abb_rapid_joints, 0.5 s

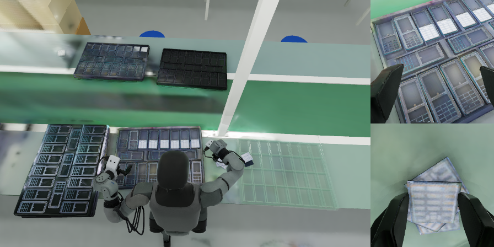R joints -70 -53 58 6 28 82 45, 275 -217 17, 0 -7 -100, 71 -70 5, 46. L joints 15 40 77 -51 -14 77 -85, 154 283 168, 76 -28 -59, -35 -94 0, 82. Camera -168 -34 1167, 50 2 -87, 7 -100 2
T_ROB_R: MoveAbsJ [-69.8,-52.5,58.2,6.2,27.6,82.4,45.5], vmax, fine, tool0;
T_ROB_R: g_MoveTo 46.3;
T_ROB_L: MoveAbsJ [15.1,39.9,76.7,-51.3,-13.9,77.5,-85.3], vmax, fine, tool0;
T_ROB_L: g_MoveTo 81.8;

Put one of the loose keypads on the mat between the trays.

T_ROB_R: MoveAbsJ [-76.4,-66.5,72.2,-13.0,21.8,67.2,56.1], vmax, fine, tool0;
T_ROB_R: g_MoveTo 35.2;
